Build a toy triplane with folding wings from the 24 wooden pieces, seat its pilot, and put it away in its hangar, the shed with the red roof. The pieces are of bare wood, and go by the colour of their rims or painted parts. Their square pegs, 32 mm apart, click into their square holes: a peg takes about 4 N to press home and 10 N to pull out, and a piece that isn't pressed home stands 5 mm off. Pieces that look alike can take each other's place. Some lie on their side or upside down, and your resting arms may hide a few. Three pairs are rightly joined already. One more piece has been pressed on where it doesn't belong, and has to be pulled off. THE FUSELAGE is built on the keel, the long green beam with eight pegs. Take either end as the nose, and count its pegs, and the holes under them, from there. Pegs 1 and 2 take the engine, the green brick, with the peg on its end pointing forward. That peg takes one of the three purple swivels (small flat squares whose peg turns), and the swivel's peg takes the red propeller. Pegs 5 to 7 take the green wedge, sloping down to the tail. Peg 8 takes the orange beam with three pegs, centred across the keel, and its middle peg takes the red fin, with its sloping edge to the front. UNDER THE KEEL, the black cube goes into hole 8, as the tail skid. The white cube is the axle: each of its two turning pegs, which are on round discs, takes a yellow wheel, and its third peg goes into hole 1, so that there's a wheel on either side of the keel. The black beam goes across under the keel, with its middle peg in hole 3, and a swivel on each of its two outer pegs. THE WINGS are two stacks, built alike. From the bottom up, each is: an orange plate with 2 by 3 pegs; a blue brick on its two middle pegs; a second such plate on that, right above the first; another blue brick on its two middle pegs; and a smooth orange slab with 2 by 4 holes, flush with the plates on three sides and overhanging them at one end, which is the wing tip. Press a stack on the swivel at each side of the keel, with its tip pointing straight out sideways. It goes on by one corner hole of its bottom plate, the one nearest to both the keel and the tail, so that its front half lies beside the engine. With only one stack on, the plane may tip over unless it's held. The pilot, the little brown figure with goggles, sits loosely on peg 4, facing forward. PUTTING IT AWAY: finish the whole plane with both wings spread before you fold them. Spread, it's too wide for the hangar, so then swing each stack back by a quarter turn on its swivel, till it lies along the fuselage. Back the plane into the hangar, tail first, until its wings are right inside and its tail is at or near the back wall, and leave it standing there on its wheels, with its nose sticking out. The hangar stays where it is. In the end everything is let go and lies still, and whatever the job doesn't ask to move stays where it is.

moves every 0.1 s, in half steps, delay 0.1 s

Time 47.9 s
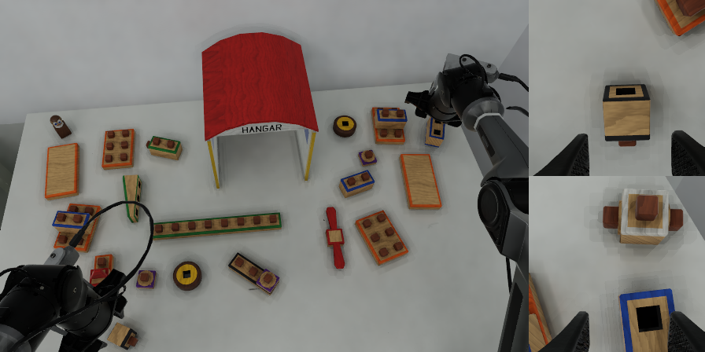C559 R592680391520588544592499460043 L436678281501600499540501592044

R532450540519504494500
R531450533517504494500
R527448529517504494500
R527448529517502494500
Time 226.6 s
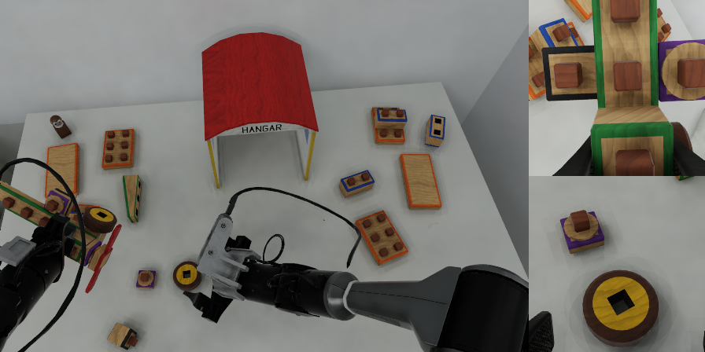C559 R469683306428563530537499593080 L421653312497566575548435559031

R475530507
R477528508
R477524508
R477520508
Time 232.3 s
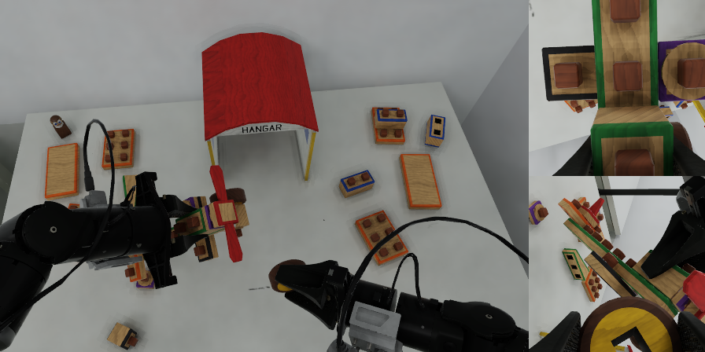C559 R505635287411529536474404512051 L476637309558573537476472593031

R526532501520498484490 L538518460459496486490
R517534508509500487490 L530516467469498489490
R508534517503502488490 L525514470471498491490
R504536523497504490490 L523514470473498491490
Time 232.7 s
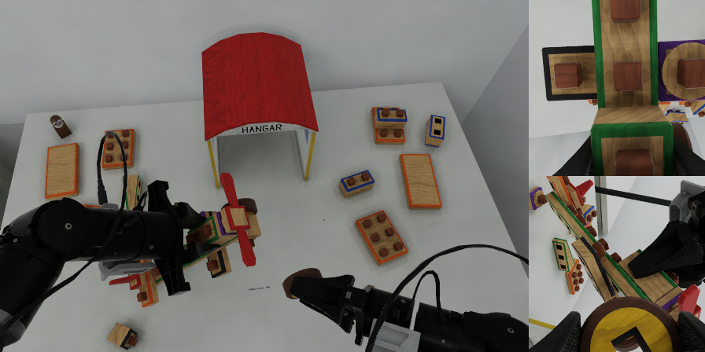C559 R509634285410526536471404496051 L480639305560575529473485595031

R503536526497506490490 L521514468473498491490
R503538528495506489490 L521514468473498493490
R501542528493506487490 L521516468473498493490
R501544530491506487490 L522516466471498493490
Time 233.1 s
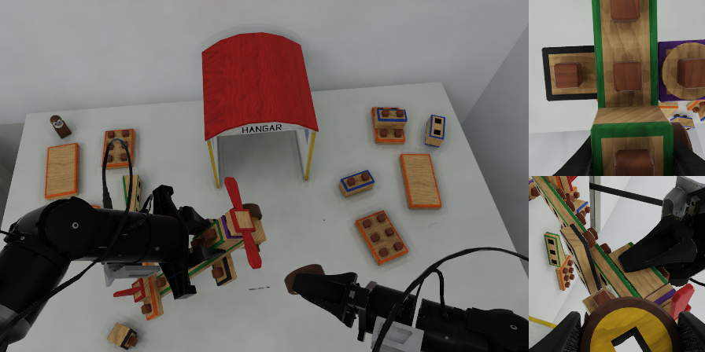C559 R509633286410523537471405491051 L481639303560576524471492595031

R501544528491506489490 L519514470475498493490
R499540526489508491490 L517512474479500494490
R500540522489508491490 L514510477483500494490
R500540522487508491490 L512510479485502494490
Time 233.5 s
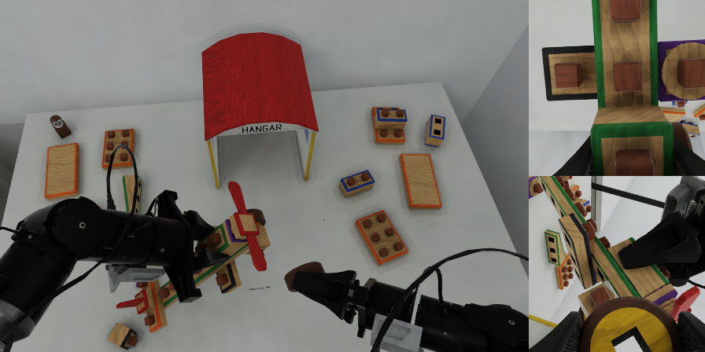C559 R509633287410524536470405488051 L483640302560577521470497595031

R500540522487508491490 L510510481485502494490
R500540522485510490490 L510508481485502494490
R502534518489508493490 L510508481485502494490
R503522514492508495490 L510506483486500495490
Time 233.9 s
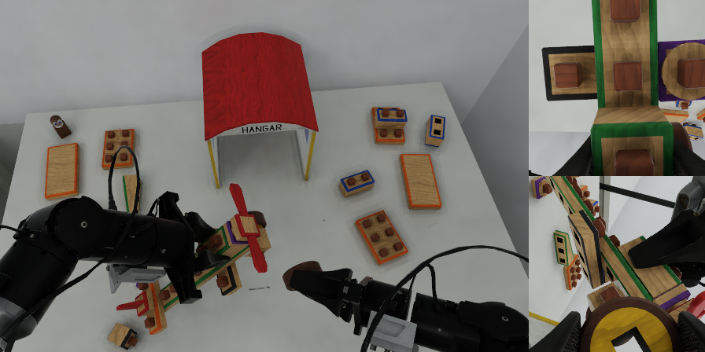C559 R509636288411527537468406491051 L483641301561577519471499596031

R503514506494504497490 L507502489490498495490
R502506504 L505502494494498495490
L502504496
L500504496
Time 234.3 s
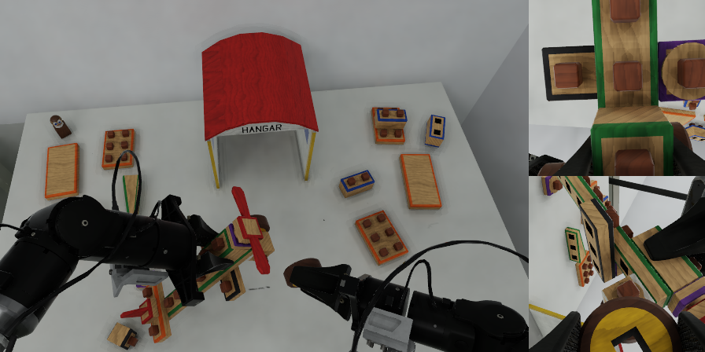C559 R509638290412529538467406496051 L484640300562576516470504595031

L498506496
L498504498
hold
hold
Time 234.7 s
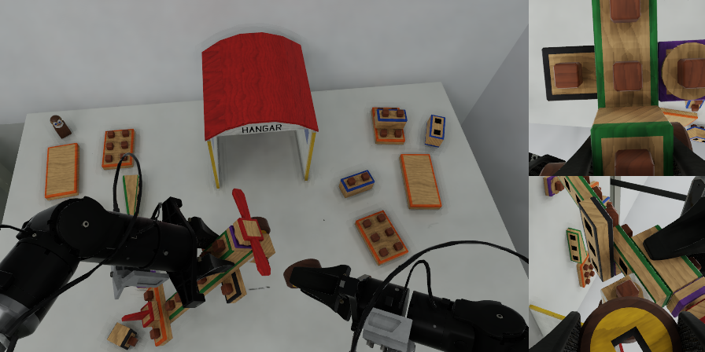C559 R509639290412530538466406495051 L484641299563576516470505595031

hold
R486496499502498504490
R472494497501496506490
R462494496503496508490
